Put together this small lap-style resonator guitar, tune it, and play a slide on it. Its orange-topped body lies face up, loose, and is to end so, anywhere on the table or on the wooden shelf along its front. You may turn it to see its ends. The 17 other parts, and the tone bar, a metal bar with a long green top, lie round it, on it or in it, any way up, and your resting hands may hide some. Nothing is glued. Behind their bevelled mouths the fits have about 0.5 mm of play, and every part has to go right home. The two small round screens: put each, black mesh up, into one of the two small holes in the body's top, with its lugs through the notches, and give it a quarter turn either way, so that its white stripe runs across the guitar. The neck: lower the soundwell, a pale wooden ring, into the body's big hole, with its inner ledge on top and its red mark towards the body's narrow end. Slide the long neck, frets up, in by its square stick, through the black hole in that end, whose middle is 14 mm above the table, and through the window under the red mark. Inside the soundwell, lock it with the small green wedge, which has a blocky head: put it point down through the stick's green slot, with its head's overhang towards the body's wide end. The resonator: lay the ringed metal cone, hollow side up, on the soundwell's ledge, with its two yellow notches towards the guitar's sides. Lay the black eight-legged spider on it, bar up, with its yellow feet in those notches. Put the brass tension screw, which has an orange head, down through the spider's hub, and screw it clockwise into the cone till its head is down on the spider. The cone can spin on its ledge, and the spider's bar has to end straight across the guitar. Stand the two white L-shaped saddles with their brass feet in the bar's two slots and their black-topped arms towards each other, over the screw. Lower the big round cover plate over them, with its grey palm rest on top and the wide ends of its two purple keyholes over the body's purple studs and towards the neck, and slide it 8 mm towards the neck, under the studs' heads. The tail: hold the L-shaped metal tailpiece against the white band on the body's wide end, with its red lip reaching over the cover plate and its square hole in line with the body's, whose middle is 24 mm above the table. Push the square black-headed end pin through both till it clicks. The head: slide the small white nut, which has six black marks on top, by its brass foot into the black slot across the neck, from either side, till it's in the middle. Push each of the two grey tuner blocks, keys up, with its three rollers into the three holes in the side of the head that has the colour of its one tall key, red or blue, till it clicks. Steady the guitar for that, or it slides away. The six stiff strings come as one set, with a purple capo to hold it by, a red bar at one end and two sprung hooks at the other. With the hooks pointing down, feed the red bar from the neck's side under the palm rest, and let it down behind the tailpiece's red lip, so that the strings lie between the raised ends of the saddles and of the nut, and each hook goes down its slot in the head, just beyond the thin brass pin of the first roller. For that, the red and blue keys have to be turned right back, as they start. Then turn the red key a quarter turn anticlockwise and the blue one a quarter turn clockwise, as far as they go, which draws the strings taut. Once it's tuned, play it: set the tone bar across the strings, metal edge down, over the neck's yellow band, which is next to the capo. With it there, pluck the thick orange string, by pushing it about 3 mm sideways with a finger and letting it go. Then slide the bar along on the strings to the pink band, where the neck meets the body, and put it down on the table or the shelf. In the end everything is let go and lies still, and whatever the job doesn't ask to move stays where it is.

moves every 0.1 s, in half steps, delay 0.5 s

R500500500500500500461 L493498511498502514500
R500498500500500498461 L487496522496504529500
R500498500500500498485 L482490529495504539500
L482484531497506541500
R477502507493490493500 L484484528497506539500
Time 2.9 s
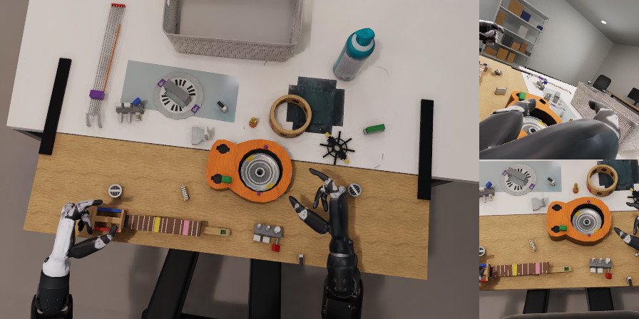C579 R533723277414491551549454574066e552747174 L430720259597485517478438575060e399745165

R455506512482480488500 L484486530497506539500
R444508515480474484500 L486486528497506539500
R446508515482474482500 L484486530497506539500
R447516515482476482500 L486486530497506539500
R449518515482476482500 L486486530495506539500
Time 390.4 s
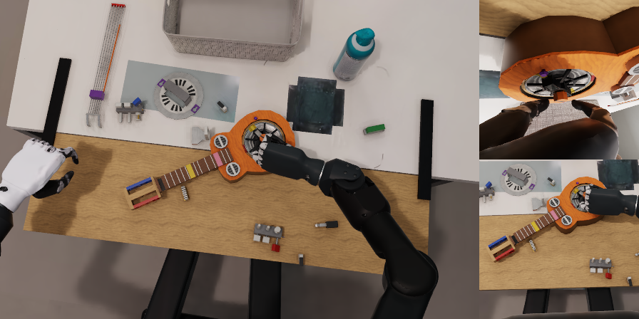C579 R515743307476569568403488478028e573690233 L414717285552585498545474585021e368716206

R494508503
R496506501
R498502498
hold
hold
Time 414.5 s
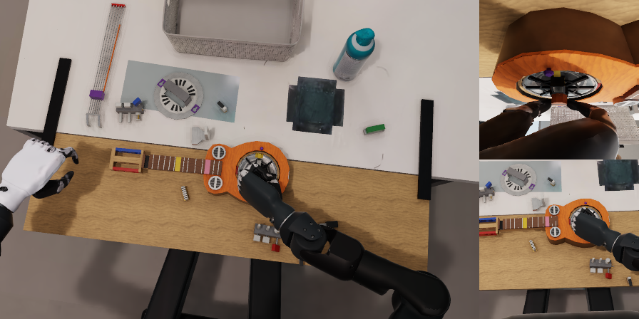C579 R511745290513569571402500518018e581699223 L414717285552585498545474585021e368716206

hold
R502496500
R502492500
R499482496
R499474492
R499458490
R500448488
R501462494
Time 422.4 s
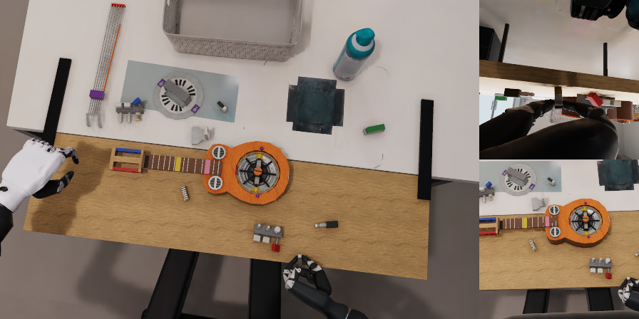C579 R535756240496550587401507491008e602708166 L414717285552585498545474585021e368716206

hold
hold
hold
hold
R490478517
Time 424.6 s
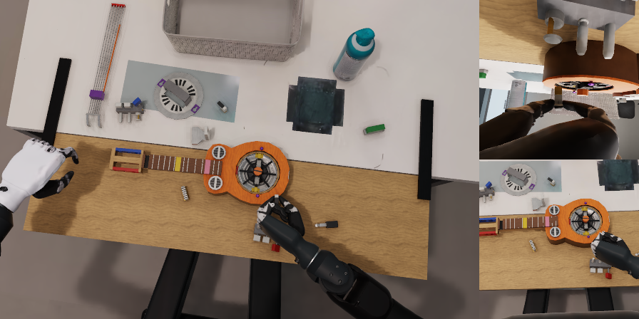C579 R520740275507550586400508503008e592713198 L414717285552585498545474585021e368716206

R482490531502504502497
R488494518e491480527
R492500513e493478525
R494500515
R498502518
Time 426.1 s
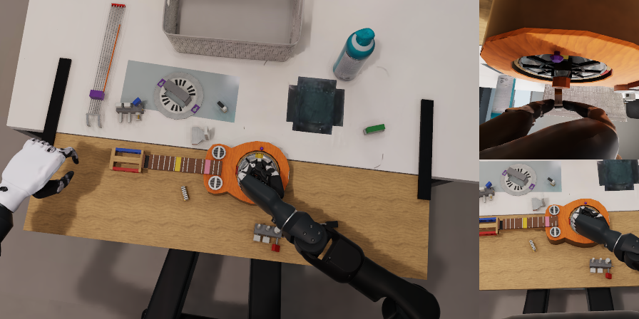C579 R511740294511549586401507509008e580710217 L414717285552585498545474585021e368716206

hold
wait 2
R504504499498504500497
R508508501
R504510499
R502510500
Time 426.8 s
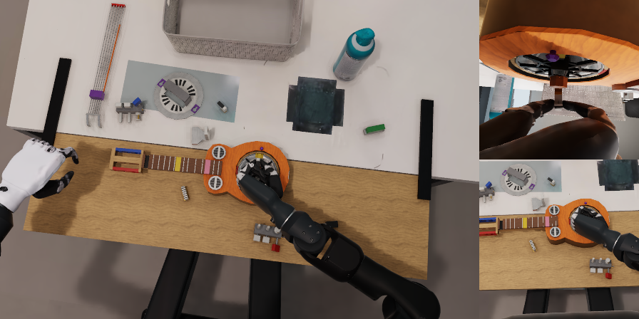C579 R510740295511548587401507508008e580709218 L414717285552585498545474585021e368716206

R500508500
R500506498
R498504498
R498504498
R498504498
R496502499
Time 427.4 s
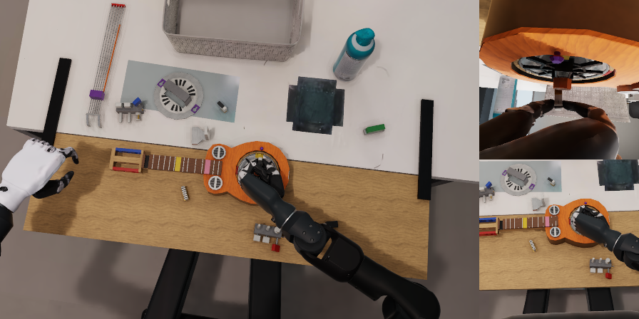C579 R512741295513549586401507511008e580709217 L414717285552585498545474585021e368716206

R498502498
hold
hold
hold
hold
R500504500
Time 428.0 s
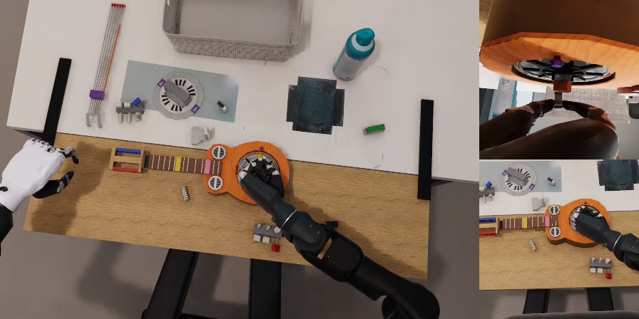C579 R512741295513549586401507510008e580709217 L414717285552585498545474585021e368716206

R498506500498500502497
R500510498
R500508498
R502510498498502498497
R501514496
R501516496
R502518498
R504516497
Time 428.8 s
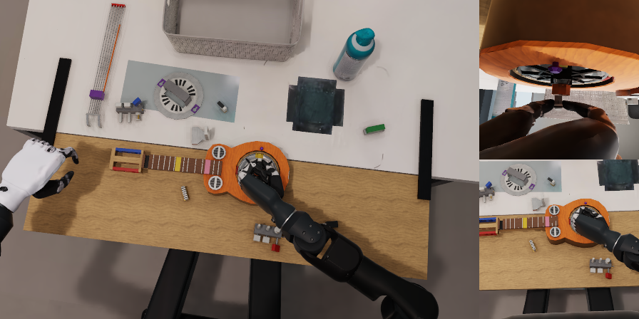C579 R511742295512549586401506510008e580710217 L414717285552585498545474585021e368716206

R503514496
R504510497
R503510496
R504508497
R504508497
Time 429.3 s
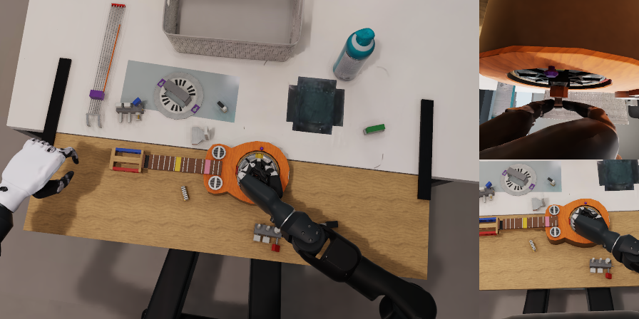C579 R511743295512549586401506510008e579711217 L414717285552585498545474585021e368716206

R501508496
R501508496
R502506498
R502504498
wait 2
R500504498
hold
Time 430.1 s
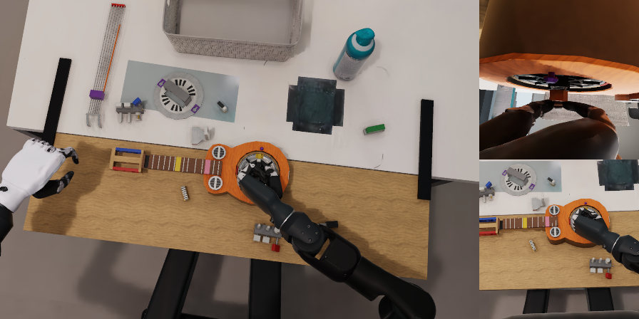C579 R511744295512549586401507510007e579711217 L414717285552585498545474585021e368716206

R500500502
R499498504
R499498504
R501498504
R501498504
R503496504
R503496504
R501496504
R501498504
R501496504
R500496502
R500496502
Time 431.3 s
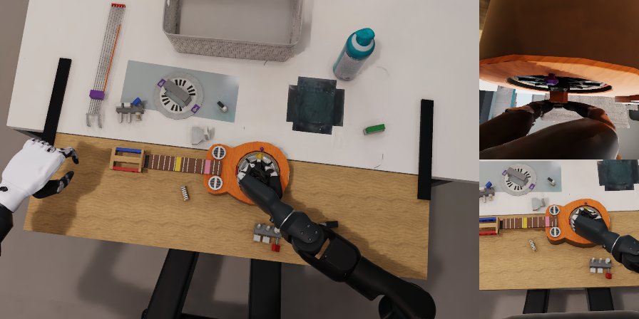C579 R511744295513550586401507510007e579711217 L414717285552585498545474585021e368716206

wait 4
R500498502502500502518
R500498502502500502518
R500498502500500502511
R496496499
R496496499
R498496500
hold
R499492496
R499486492
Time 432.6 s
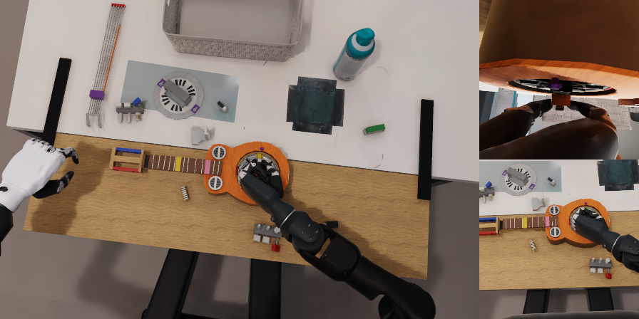C579 R512745295513550585401508511016e579711217 L414717285552585498545474585021e368716206

R498470484
R501460478
R502468488
R504486497
R506500503
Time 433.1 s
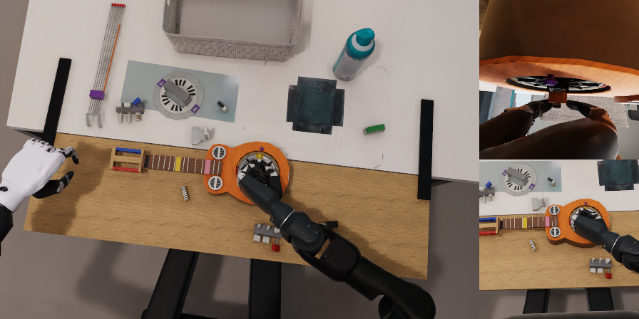C579 R510744295512550586401507510016e579711217 L414717285552585498545474585021e368716206

R506502501
R506502501
R506502501
R504502501
hold
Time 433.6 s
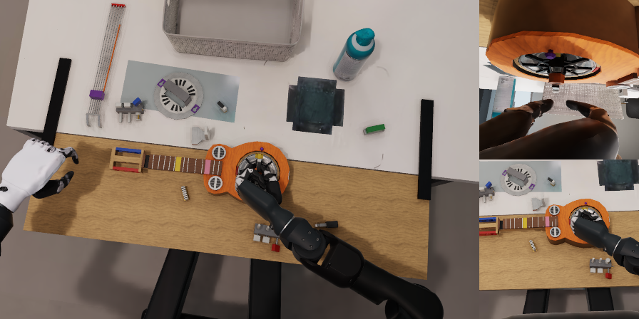C579 R509739291511550586401506509016e581708217 L414717285552585498545474585021e368716206

hold
R521494491491508511500 L500500500500500500505
R542486480483516522500 L500500500500500500505
R555482477481520527500
R559484476479520527500
R559484474479520527500
R559482476481520527500
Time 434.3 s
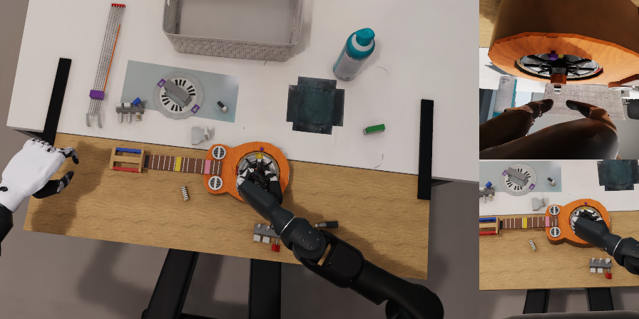C579 R510739291512552585401505510016e582708216 L414717285552585498545474585021e368716206

R559484476481520527500
R559484476479520525500
R557484476481520523500 L524510517
R554484479485518522500 L549520532498502500500
R542490484488514518500 L556518531
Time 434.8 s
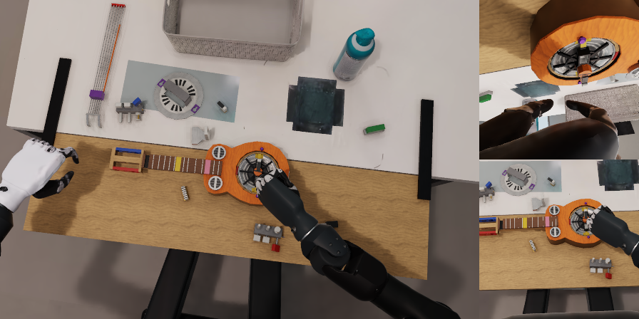C579 R522735286510569572405486527016e590706208 L414717285552585498545474585022e368716206

R538492485490512515500 L557518533496502499500
R534490485488512516500 L560520539
R536488485488512518500 L568522542496504501500
R527490492493510511500 L548512526
R527492490493510511500 L546510528e549520538
